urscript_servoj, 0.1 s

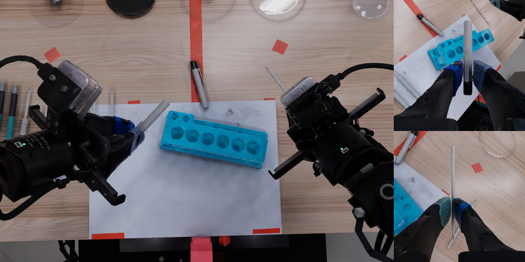R joints -6 44 -33 104 18 -3 -30, 272 -133 100, 65 28 -71, 57 -79 21, 2. L joints 11 -39 6 116 -64 -17 60, 226 75 187, 30 -70 -64, -63 -65 42, 9. Camera 157 8 698, 13 -1 -99, -3 -100 0
servoj([-0.1125, 0.7634, -0.5803, 1.8121, 0.3165, -0.0489, -0.5161]) # right
rq_move(249) # right
servoj([0.1896, -0.6856, 0.1126, 2.0301, -1.1193, -0.2961, 1.0488]) # left
rq_move(229) # left

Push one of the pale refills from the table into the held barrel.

servoj([-0.1080, 0.8434, -0.5856, 1.8372, 0.2712, 0.0489, -0.4149]) # right
rq_move(255) # right
rq_move(255) # left
